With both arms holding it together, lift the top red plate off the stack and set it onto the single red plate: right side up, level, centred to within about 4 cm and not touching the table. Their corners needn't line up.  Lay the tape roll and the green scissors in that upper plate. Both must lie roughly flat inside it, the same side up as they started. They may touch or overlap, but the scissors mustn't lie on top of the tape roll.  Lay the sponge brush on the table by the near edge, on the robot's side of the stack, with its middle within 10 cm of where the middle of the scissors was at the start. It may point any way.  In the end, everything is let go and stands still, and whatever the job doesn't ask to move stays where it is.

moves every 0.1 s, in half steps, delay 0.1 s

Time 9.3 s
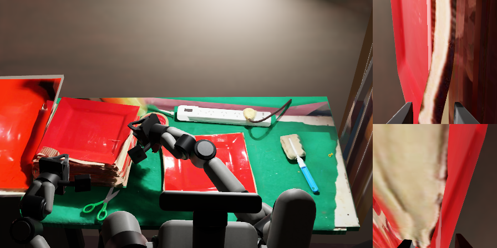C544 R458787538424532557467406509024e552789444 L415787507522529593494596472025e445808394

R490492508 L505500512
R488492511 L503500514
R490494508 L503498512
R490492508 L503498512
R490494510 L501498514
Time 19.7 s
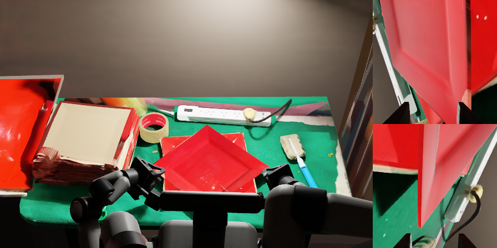C544 R556794499467549580458416534028e613723401 L482792498567551554457586473029e452810399

R530472503491476470500 L504474540498518536500e387440573
R534492504489478472500 L501492554498516536500
R534502506489478472500 L495504566496514534500
R532506508489478472500 L497504568496514536505e428412587
R530508509489476472500 L493502570498512536505e430396585
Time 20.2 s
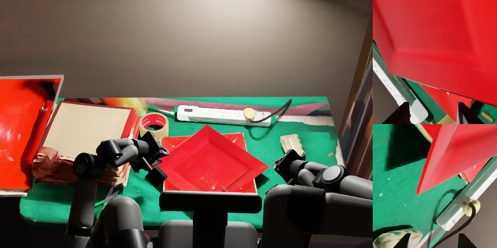C544 R564789500464564568432432529028e611715398 L484787510557570543431569479030e432796419

R526508509489476472506 L493498568500512536505
R527510511489476472506 L491498570498512534500
R527510511489476474505 L495496568498516534500e494398584
R527510511489476474500e496508532 L493494572498514534500e506394582
R524510509487476473500e494508534 L493486572502514534500
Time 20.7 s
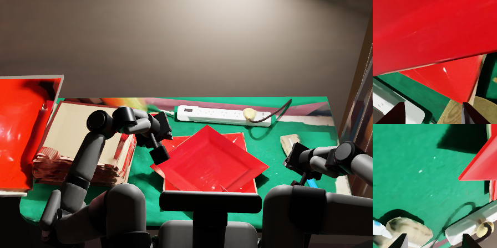C544 R573791503469579553413454517033e612717403 L485789527538587533411544486034e426773441

R521502513489474472500 L493484574501514532500
R519500517491474474505 L503492568497516530505e563412573
R525508511491474474505 L507500564497516530505e577410566
R512510505493484484500 L506492540501510518500
R506508506493486488500 L509496532501508514500
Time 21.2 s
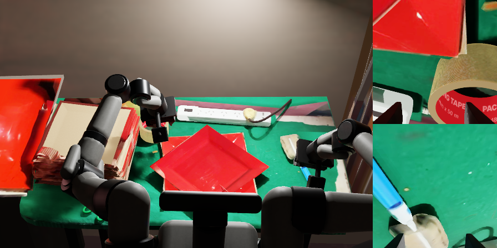C544 R581792505480589540403477501037e611720411 L484789544515595528402517496038e439752458

R510512506491482484500 L503514532497510518500
R512510509493484484500 L505520530495510514500
R504514506493486486500 L517514521496510510500
R502518504493486488500 L515510517498508508500e557462515
R504516504495486488500 L512514509498508506500e551462510
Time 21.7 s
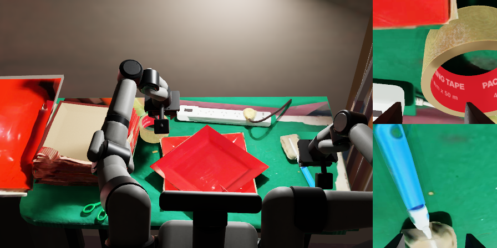C544 R585794507488594533401491489037e610723417 L483791553503596527400503501039e455743465

R502514502496488492500 L504512506498506506500
R500518500494492494500 L502508502
R500520500494492494500 L506506496e514484501
R498520500496492492500 L502506494e506482500
R498520500496492494500 L494504498
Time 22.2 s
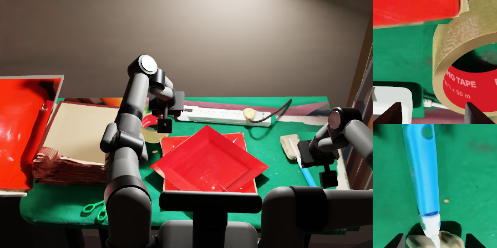C544 R587797508493595529402499481037e609726420 L486793554501596527400499506039e463737467

R498514498496494496500e500520508 L490504498
R494510498 L490506496
R492510496 L492506496
R490508494 L496504498
R492508494 L500504500e508496502
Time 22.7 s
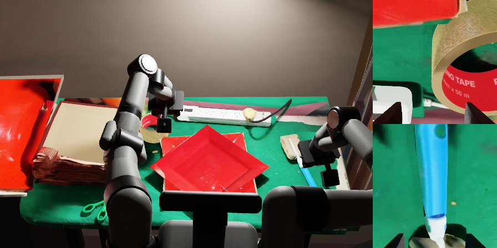C544 R588798509495596528402501479037e609728422 L485792554501596526400500505039e462736467

R492508494
R494506496
R496504496 L502496500
R498504498 L502496502
hold
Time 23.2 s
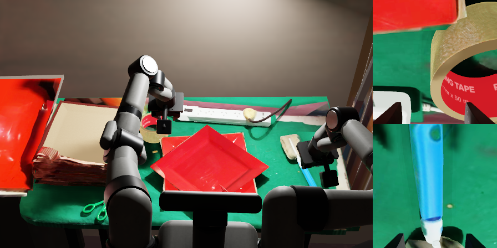C544 R588798508495596528402501478037e609728422 L485793554501597526400499505039e462735467

hold
L504502498
L504502498
hold
hold
hold
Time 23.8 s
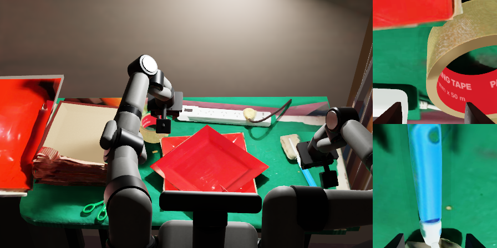C544 R587798508495596528402501478037e609728422 L484793554501596526400499505039e463735467

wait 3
L500510502
L500520504
L502528506
L502538502e526514505
L504536500e528512503
L502530504
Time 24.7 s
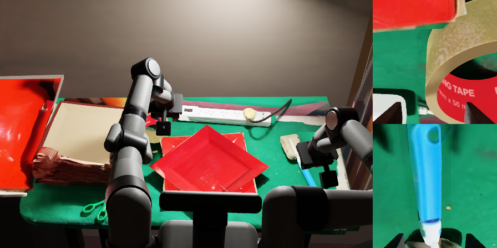C544 R587798508495596528402501478037e609728422 L484797556500596527400499505039e466737467

L506524508
L506528504e512516501
L506522502
L500514504
L496510502502500500462
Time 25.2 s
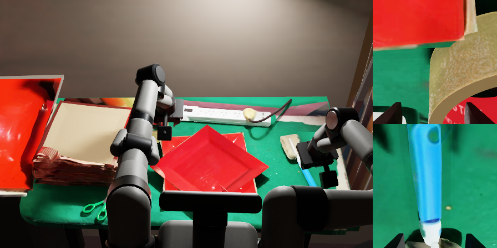C544 R587798508495596528402501478037e609728422 L485802556501596527400500505039e469740467

L496506502502500502462
L496502502502498500476
L494504500500498500492
L494502500500500502492
L494504500500500502492e506498500
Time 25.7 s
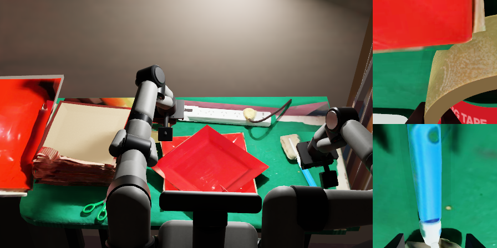C544 R587798508495596528402501478037e609728422 L486803556502596527400501505009e468740467

L496502502
hold
hold
hold
hold
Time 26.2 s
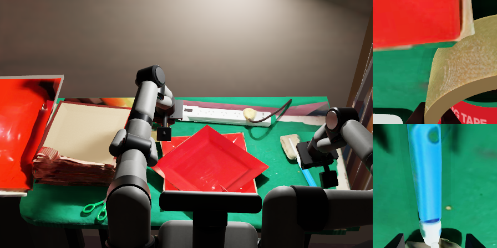C544 R587798508495596528402501478037e609728422 L485803557500596528400499505009e468740467

hold
hold
hold
L504480496500504500492
L504456494502508500492
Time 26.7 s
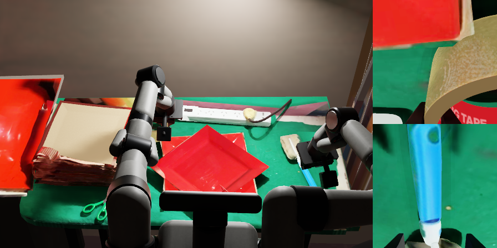C544 R587798508495596528402501478037e609728422 L485803557501596528400500505009e467740467

L508436490506514500492
L511422487510518500492e437460487
L515440477508522502492e443458483
L515450477508518502492
L531466471506516502492
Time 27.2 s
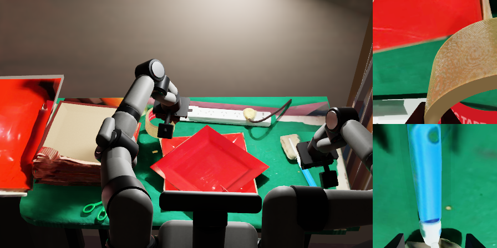C544 R587798508495596528402501478037e609728422 L491793550507596528402501520009e458735465

L538484462504514504492
L546492458502514502492
L548490460502514502492
L540490462502514504492
L546488460502514504492
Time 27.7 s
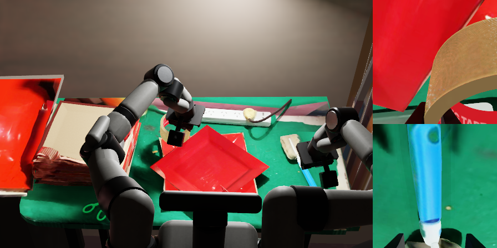C544 R587798508495596528402501478037e609728422 L503791539511596527406501533009e451734463

L550490458502514502492
L550490460502516502492
L548490460502514502492
L550490458502514502492
L552492458502516502492
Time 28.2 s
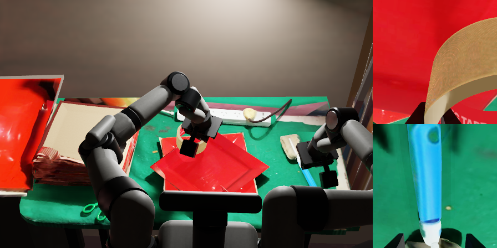C544 R587798508495596528402501478037e609728422 L515792528513596524411501545009e450733462

L542494466502514502492
L531496477502508502492
L527502481502506502492
L523506485502506502492
L521508485502506502492
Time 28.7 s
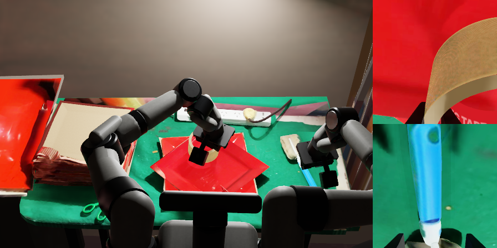C544 R587798508495596528402501478037e609728422 L523793521514596522414501552009e451733462

L516512491
L506516496
L502516498
L504512498
L504512498e498520502
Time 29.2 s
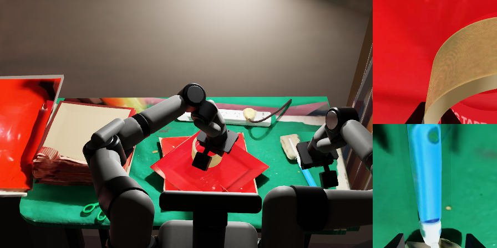C544 R587798508495596528402501478037e609728422 L525796519514596522415500553009e452735462

L506512498e498522502
L504510498502504500532
L502508498502504502532
L502506494500502502525
L504498496500502500507
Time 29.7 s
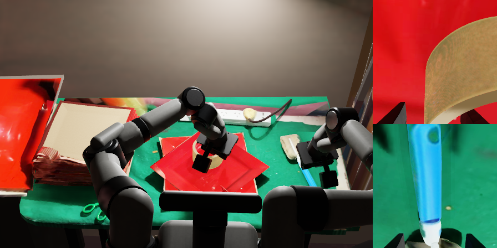C544 R587798508495596528402501478037e609728422 L525799520514596523415500553034e452738463

L504498496
L504496498
L504498498
hold
hold
hold
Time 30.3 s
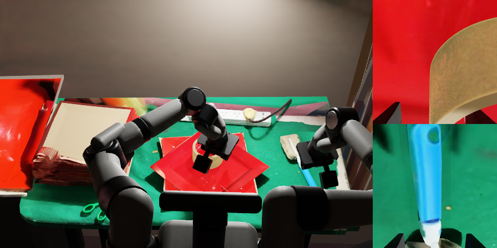C544 R587798508495596528402501478037e609728422 L525799519515596523415500553040e452738462

hold
L496480494
L494460490
L482444491
L470438491
L455454486500496504500
L445468487498496506500
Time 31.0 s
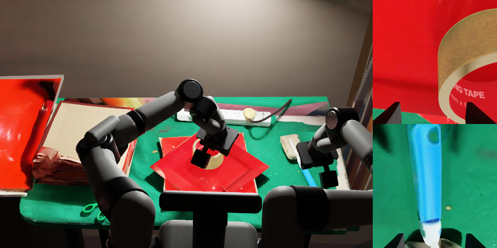C544 R587798508495596528402501478037e609728422 L524788514516596522416502555040e448731461

L431490487494494506500
L425500483494494506500e455494478
L423508480492494506505e453500476
L425512479492496506505
L423510482492494506500
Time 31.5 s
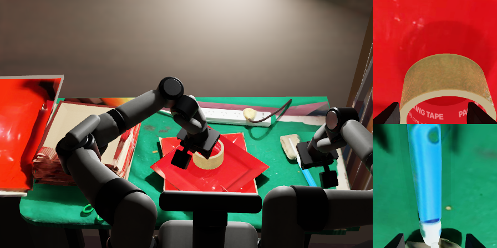C544 R587798508495596528402501478037e609728422 L509786509511598517415500553042e438727455

L425508479492494504500
L425510477492496504500
L427508475490496504500
L429510473490494504505
L429508475490494502505
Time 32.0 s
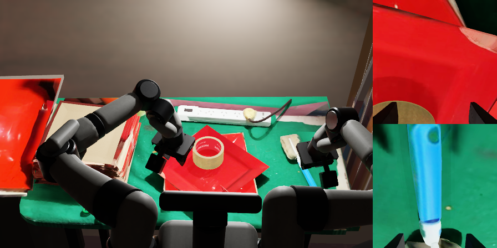C544 R587798508495596528402501478037e609728422 L491788504505599512414499550045e429724449

L431506475490496502505
L429510475490496502500
L431508473492496502500
L429510475492494504500
L427508477492494504500
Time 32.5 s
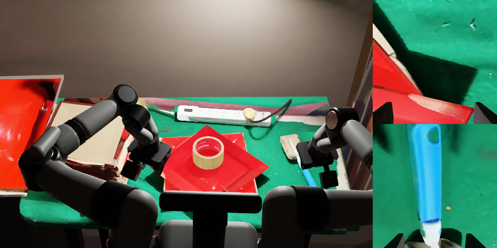C544 R587798508495596528402501478037e609728422 L474791497502600504413500548049e421723442

L429508477492494504500
L429508477492494504505
L429508477492496504505
L429510477492496502505
L437514477492494502500
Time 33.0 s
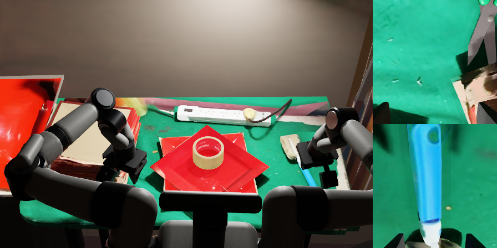C544 R587798508495596528402501478037e609728422 L457792492498600497411499546054e416723435

L457514482494496502500
L469516487496498502500
L472514491496498500500
L469518487494496502500
L473516489
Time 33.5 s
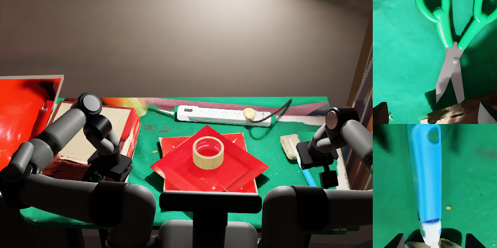C544 R587798508495596528402501478037e609728422 L448796489496600493411500545055e413725432

L484508495
L486508495
L488508497
L484510495498498500500
L484512493
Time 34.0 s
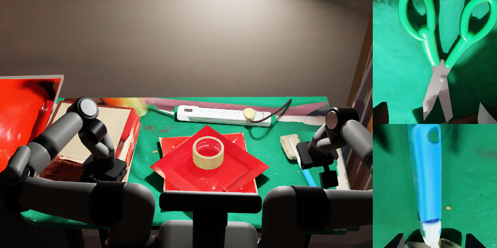C544 R587798508495596528402501478037e609728422 L444798488495600492410499544055e411726431

L486510495
L490510494496498500500
L492504496
L494498502
L498498504
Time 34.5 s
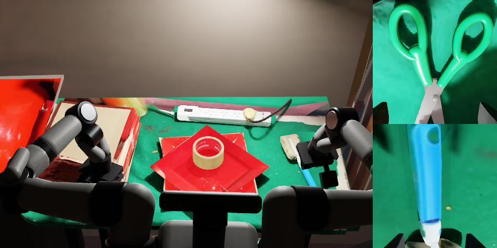C544 R587798508495596528402501478037e609728422 L442800486495599490410500544055e411726430

L496496504
L496498502
L496498502
L496498502
hold
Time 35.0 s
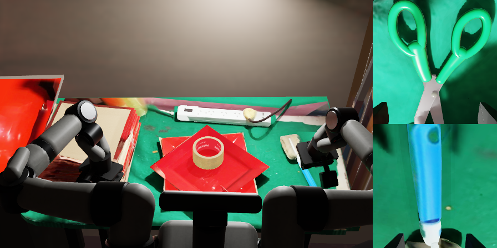C544 R587798508495596528402501478037e609728422 L442800486495599490410500543055e411726430

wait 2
L500514498504498500507
L498526498510496498507
L498538492510496496510
L493544486506496496507
L497540488502498498505
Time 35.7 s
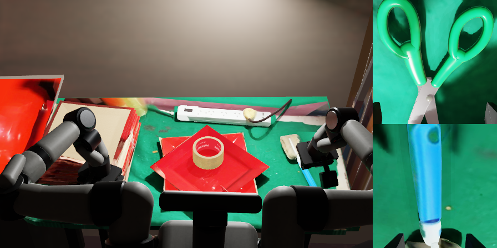C544 R587798508495596528402501478037e609728422 L441804487497600496409499542065e408729427

L500532492
L504522498
L506516500e502496500
L506512500e504492502
L504508502
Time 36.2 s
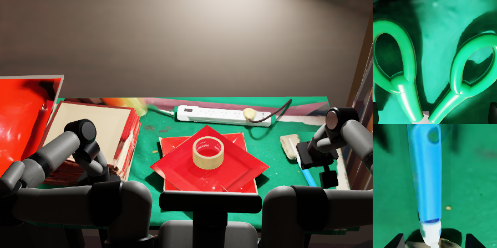C544 R587798508495596528402501478037e609728422 L440810485497600496409499541068e407731426

L502508506
L504508504
L504508504502498498460
L504508504502498498460
L500508502500500500460
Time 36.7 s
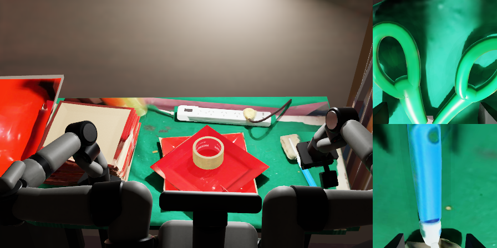C544 R587798508495596528402501478037e609728422 L441811485498600496409500541045e407730426

L500508498500500502466e504492502
L500508498500500502477e506488502
L498504502500500500478
L498484502500500500478
L498464500
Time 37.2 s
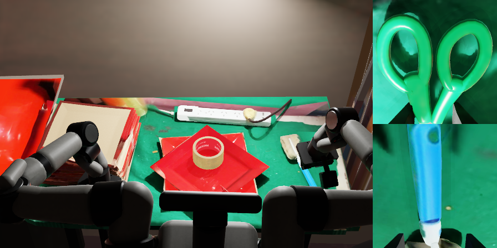C544 R587798508495596528402501478037e609728422 L441811486498600497409499541024e408729426

L500448502
L496442504
L494464502
L494488498
L496500496
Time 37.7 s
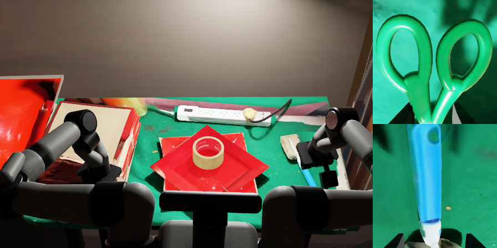C544 R587798508495596528402501478037e609728422 L442801486499600498409500541024e409724425

L496500498
L496500498
L496500498
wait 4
L506492490500502500490
L511486481500506500490
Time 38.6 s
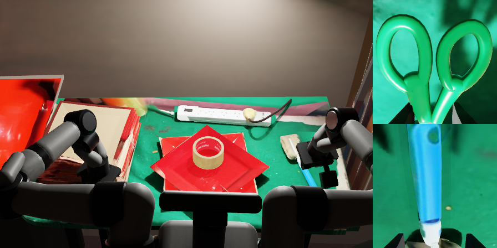C544 R587798508495596528402501478037e609728422 L441802486498600497409499541023e409724425

L527478479502510500490
L541474482502512500490
L556476489502514500490
L564478499502516500490
L578480506502516498490
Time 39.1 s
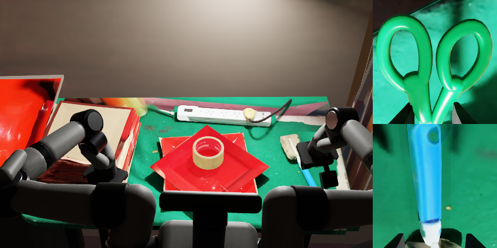C544 R587798508495596528402501478037e609728422 L448798480497600496412499547023e410720424

L577482510502516498490
L573486519504514498490
L575488521504514498490
L575490523502514500490
L577490526504514500490
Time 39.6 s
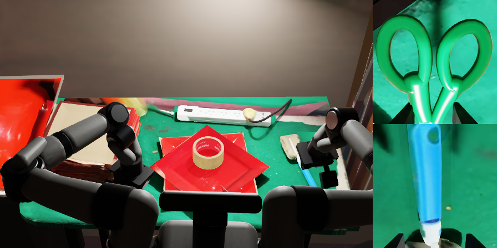C544 R587798508495596528402501478037e609728422 L465795482497600496419500558023e416719433

L579490528504514498490
L579492526502514498490
L575494525502514498490
L577492522502514498490
L577492522502514500490e558494541
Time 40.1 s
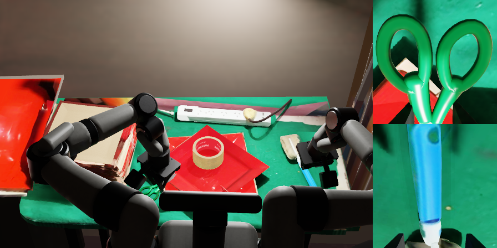C544 R587798508495596528402501478037e609728422 L483794488497600497425500566023e427720445

L575492523502514500490
L579490520500516498490
L577492518500516498490
L579492518502516498490
L581490520502516498490
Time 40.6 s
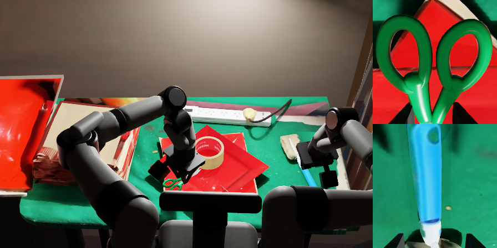C544 R587798508495596528402501478037e609728422 L499794493496600498433499574023e442721455

L579490522500514498490
L579490520500514498490
L577496514500514498490
L573502513500514498490
L558516507498512498490
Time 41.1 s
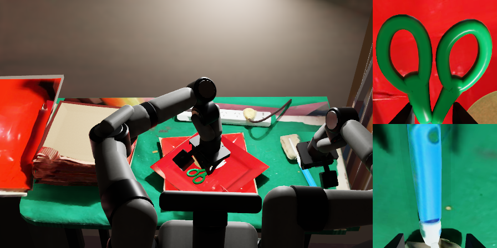C544 R587798508495596527402501478037e609728422 L516792499495600499441498581023e458723461

L546524502498508498490
L526532499
L514538495
L508534498
L508518500
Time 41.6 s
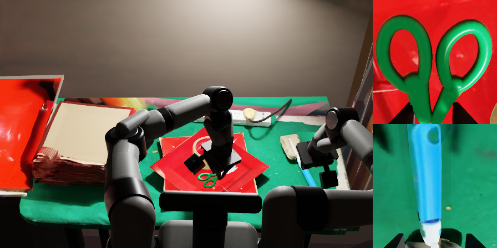C544 R587798508495596527402501478037e609728422 L522799500495600499445499584023e465727463

L510512500e506488496
L510512502e508482496
L510510500
L512508501
L510508500
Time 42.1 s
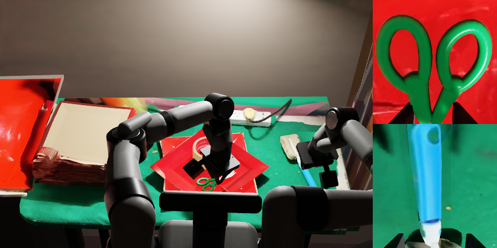C544 R587798508495596527402501478037e609728422 L521804500495600498445498583023e465728463

L512508499e510484496
L512512497e512482495
L510504502502502498516
L510504502502502498516
L508504500500502498514
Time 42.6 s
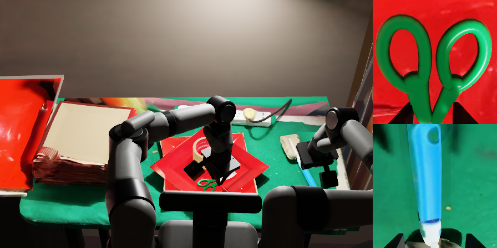C544 R587798508495596527402501478037e609728422 L522805500495600499445498584029e466726462

L510502498e508488496
L512502495e508488496
L512502495
L510502496
L510504494
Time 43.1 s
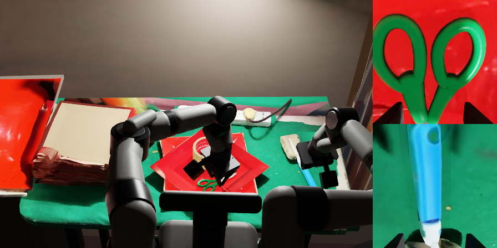C544 R587798508495596527402501478037e609729422 L522805501495600499445498584037e467724462

L508504496
L508504496
L508504494
R500510504 L508492496
R502520506 L508480496
R502528508 L508464496
R506530510 L506450498e509452486
R503528512 L502442502e511444481
R498524510 L502442504
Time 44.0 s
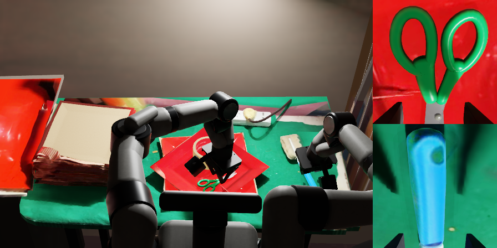C544 R588805509495597526403501477037e609732424 L523799500496600498446499584037e468720461

R498518510 L502444504
R500516510 L500446502
R500512510 L500444502
R500508508 L500446502e511454479
R500502508502502502462 L498454500e513456477
